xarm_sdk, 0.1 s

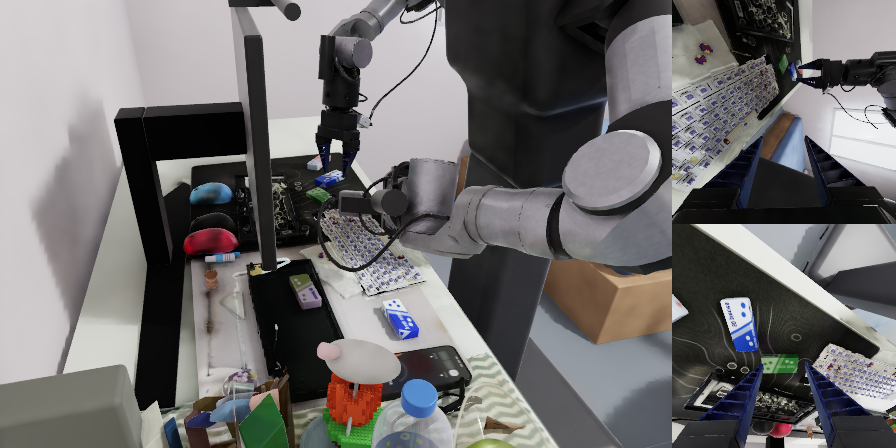R 216 -355 62, 6 14 -99, -53 84 9, 61. L 188 -47 134, -11 -89 -44, -14 -42 89, 63. Camera 500 722 574, -22 -83 -51, -97 25 1
right.set_servo_cartesian([215.6, -355.3, 62.3, 175.1, 6.9, -148.6])
right.set_gripper_position(503)
left.set_servo_cartesian([188.1, -47.3, 133.8, 116.2, -4.6, -9.5])
left.set_gripper_position(514)

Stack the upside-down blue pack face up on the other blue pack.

right.set_servo_cartesian([214.1, -383.5, 60.4, 178.0, 7.5, -147.2])
right.set_gripper_position(512)
left.set_servo_cartesian([194.4, -51.4, 132.6, 111.8, -1.0, -9.7])
left.set_gripper_position(518)
